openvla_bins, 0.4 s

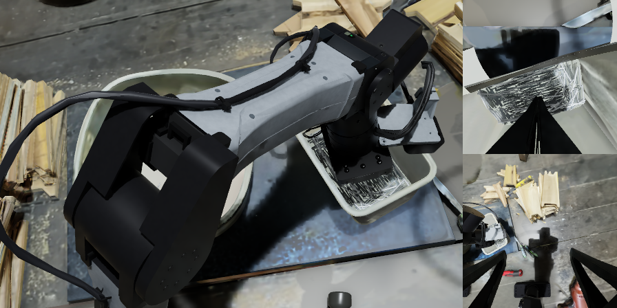R 353 -77 422, 17 -6 98, 99 -2 -17, 98. L 168 15 726, 26 41 87, 16 87 -46, 2. Camera 719, -17 -42 -89

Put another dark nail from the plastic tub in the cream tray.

128 128 128 128 128 128 255 128 128 128 129 128 128 0
